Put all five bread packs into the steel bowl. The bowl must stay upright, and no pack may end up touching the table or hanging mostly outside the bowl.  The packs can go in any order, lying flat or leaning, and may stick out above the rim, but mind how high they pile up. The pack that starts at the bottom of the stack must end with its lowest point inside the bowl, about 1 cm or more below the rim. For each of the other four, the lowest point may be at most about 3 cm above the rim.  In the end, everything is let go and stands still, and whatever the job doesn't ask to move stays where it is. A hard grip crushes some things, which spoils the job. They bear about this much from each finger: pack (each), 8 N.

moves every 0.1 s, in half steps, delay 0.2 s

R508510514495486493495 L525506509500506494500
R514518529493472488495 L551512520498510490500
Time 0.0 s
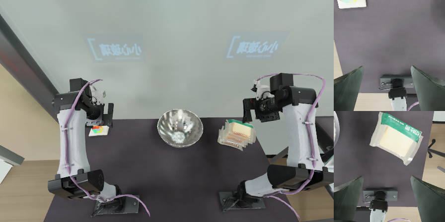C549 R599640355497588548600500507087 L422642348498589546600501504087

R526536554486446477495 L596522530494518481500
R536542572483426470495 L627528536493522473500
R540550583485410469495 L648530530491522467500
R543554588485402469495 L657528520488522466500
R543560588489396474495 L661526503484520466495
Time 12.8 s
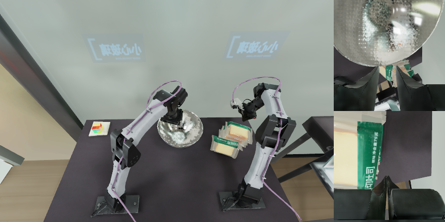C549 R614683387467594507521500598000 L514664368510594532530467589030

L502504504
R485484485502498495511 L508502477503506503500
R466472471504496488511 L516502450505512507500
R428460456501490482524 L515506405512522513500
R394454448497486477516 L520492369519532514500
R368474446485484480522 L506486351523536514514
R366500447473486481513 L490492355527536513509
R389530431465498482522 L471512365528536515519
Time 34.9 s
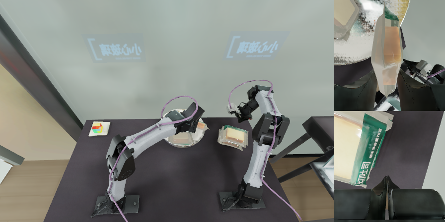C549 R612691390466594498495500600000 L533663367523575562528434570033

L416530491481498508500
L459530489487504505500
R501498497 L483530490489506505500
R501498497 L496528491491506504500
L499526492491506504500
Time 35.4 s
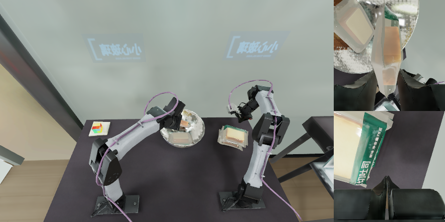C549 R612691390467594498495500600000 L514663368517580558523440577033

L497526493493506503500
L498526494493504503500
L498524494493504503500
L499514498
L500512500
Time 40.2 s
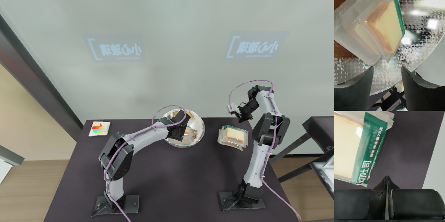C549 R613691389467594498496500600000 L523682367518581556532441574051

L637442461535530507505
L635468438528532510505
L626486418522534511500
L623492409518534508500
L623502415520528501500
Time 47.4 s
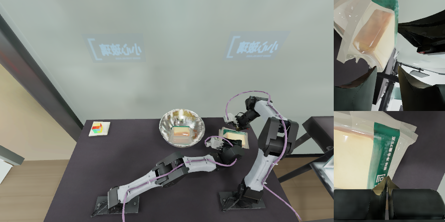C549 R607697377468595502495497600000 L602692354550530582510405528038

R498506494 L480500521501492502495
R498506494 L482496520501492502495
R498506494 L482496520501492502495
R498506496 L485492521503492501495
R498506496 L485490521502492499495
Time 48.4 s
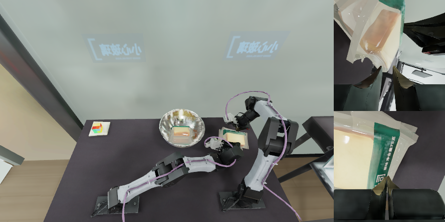C549 R606697376467594501496497600000 L601695353550532581513405530018

R500506496 L486482523504490498495
R500506496 L488482522503490497495
R500506496 L488480524505490496495
R500506496 L488478524505490496495
R500506496 L488478524505490496495
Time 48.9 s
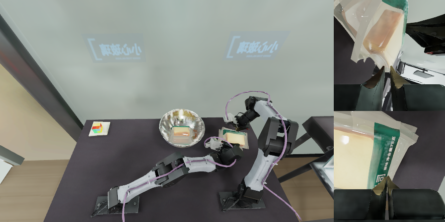C549 R606697376467594501496497600000 L601696353549533580514406530009

R500506496 L490476523505492496500
R500506496 L490476523505492496500
R500506496 L491478521505492496500
R503504501 L492488512505492496500
R505502507 L494498500503494497500
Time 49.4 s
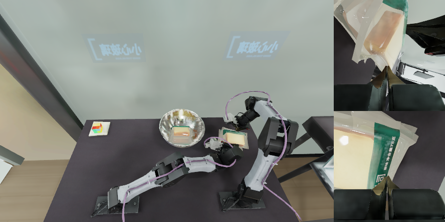C549 R606697376467594501496497600000 L600696353549533581514406530000

R510502520 L496506500503494497500
R517502536 L500518496
R525502561507498497500 L517520478496508500500
R530498572511498495500 L530520462496516500500
R533494580515498494500 L536520457494518500500
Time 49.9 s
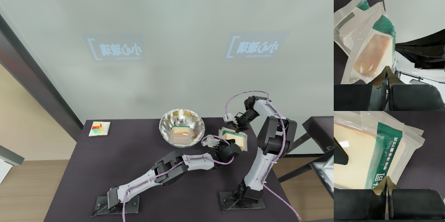C549 R605697374464593494497505600000 L596694361540528587509404527000

R535488585519498494500 L538522456494518500500
R536472583521498494500 L540520455494518500500
R537458580521496494500 L541520453495520498500
R537452575523496493500 L535518427495520498513
R537454574523496493500 L527516402495520498513
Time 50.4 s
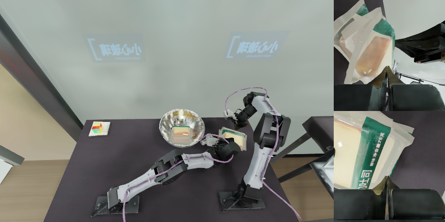C549 R607697381463592490497509600000 L595694363539529588510404527000

R533468560522496491500 L519500393494520500540
R530482552522496491500 L514486393493520503540
R529490544519496492500 L525494399493524503538
R528490542519496492500 L537512407493526503517
R528492542519496492500 L545514415493526503507
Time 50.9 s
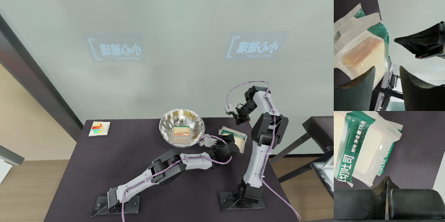C549 R608692385463593492497508600000 L590689361536527589506404526050

R528492542520496492500 L546514418492528501500
R524494533517496493500 L546512418492528501500
R521496520510496494500 L547510420494526500500
R517498510505498496500 L544506428493526499500
R513500505 L537494448496520495500
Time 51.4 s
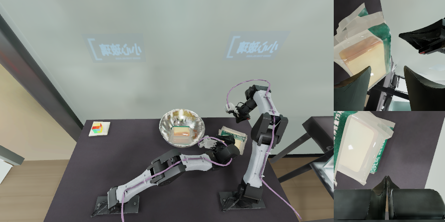C549 R609691389465593496496502600000 L590691357536529589509404527061

R508502503 L522488476498512494500
L511486495498506494500
L507486501
L504484505
L502484506
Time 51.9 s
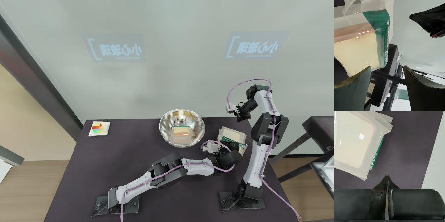C549 R611691390466594498495501600000 L595693349545532583513405529061

L502484504
L503484503
L502484504
L502484504
L503486501
L503486501
L501490502
L499494503
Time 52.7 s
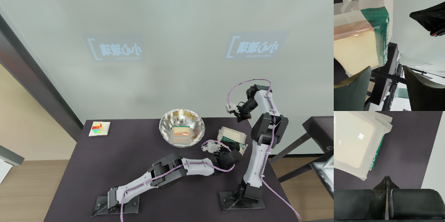C549 R611691390466594498495501600000 L595693349546532583513405529061

L499496503
L498496501
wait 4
R496522500 L495512489496508512495
R493544499 L493526477493516525495
R484568483 L486538460487526538495
R479570470494500502500 L483542449485534543495
R475546465 L482552447485534538495
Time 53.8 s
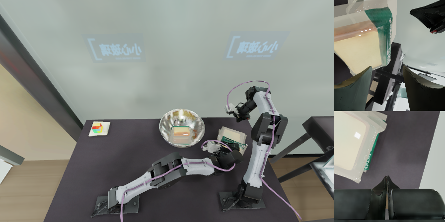C549 R611696393467594500495498600000 L594695347545537581520407532057

R472518464 L481566449488532533495
R474488468 L483590457491524525495
R474476469 L483604464494518522495
R478474477 L488596481495512515495
R479478485 L493594494495510515495
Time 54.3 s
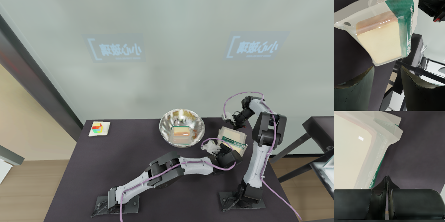C549 R610709387466594497497502600000 L592701341549550571539414534049

R481480491 L496592506496508517495
R481480491 L498596512495508519495
R481480491 L501586519497506519495
R481480491 L502568525497506514495
R483480496 L502560525497506514495
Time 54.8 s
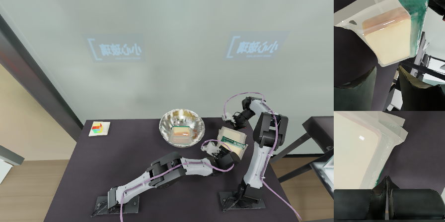C549 R609708386466594497497502600000 L593706341551550570540414533040

R488488496 L503564523495506515495
R495496498 L502570521496506517495
R497502497 L499574520496506517495
L496576510496506517495
L492574507496504517495
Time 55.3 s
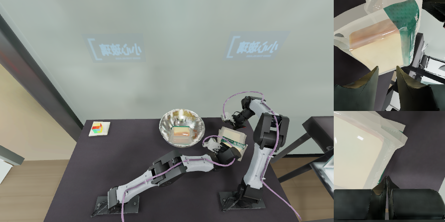C549 R608706385467594499496500600000 L596704346552550570539414533032

L488574507496504517495
L488572507496502517495
L488572507498502516495
L488572507497502514495
L485568506497502514495
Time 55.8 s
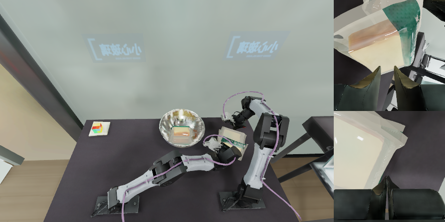C549 R607706385466594499496500600000 L597705346552551569540414532023

L484564504496502512495
L486558502496502512495
L485554500496502512495
L485552500496502512495
L485550500496500512495
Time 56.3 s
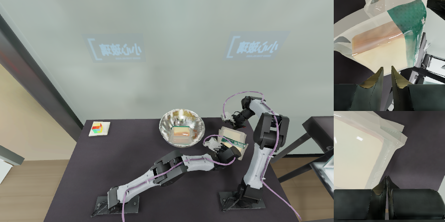C549 R607706385466594499496499600000 L597707347552551569541415532013

L485548500496500512495
L486546502497500510495
L484544502497500510495
L484544502498498512500
L482544503498498512500
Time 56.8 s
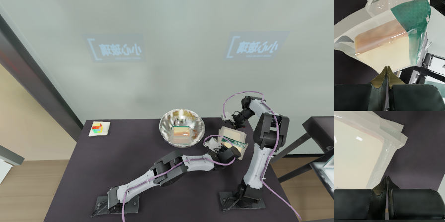C549 R607706386466594500496499600000 L597708347553551568542415532000

L484542502497498510500
L484540502497498510508
L484540502497498510500
L484540502497498510500
L484540502497498510500
L484540502497498510500
L484540502497498510500
L484540502497498510500
L484538502497498510500
L484540502497498510500
L484538502497498510500
R500500500 L500500500500500500500
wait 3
L489498485500500504500
L479494470497498510500
L470500454497498510500
L464500439499498509500
L470504443
R502500506 L485478454504494494500
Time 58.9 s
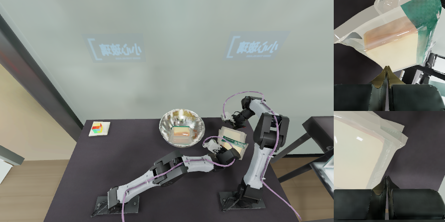C549 R607706385466594499496500600000 L594712343550555566547418533000

R503500507 L495476466503496492500
R502500506 L500488470501498493500
R502500506 L502488469
R502500506 L502486469
R502500506 L502486469
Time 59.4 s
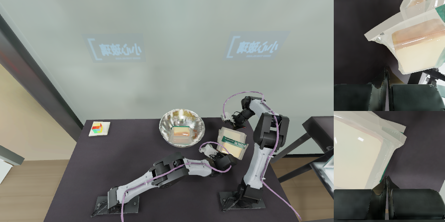C549 R607706385466594498496500600000 L590717341547555569546418534000

R502500506 L502486469
R502500504 L502486469
L502486469
L502486469
L502486469
L502486469
L503486471
L505484474
L507484480
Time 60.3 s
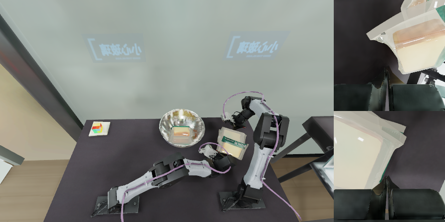C549 R607706385466594498496500600000 L590717341547554570545417534000

L509484485
L508484493
L507486497
L507486497
L506486498
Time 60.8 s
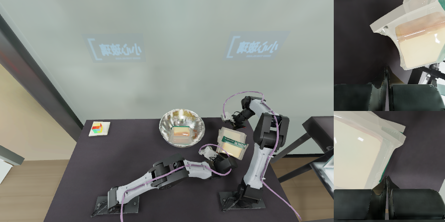C549 R607705385466594499496500600000 L589717338547555569546418534000

L506488498
L504488500
L505488502
L503488503
L503488503
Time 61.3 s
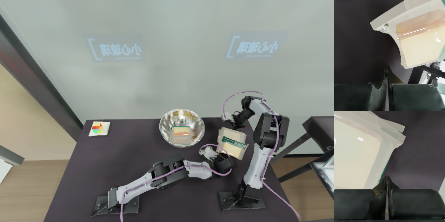C549 R607705385466594499496500600000 L590717337548555568547418534000

L503490503
L502490506
L504490505
L502490504
L502490504
L502490504
L502490504
L503492503
L503492503
